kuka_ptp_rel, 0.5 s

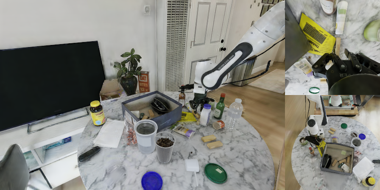R joints -46 45 25 -107 -32 145 -152, 568 -227 42, -3 -1 -100, -49 -87 2, 44. Camera 247 571 577, 66 -60 -45, -69 -72 -5

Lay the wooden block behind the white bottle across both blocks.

PTP_REL {A1 -0.89, A2 2.04, A3 0.85, A4 0.89, A5 -3.16, A6 0.29, A7 2.39}
GRIP(43.8)
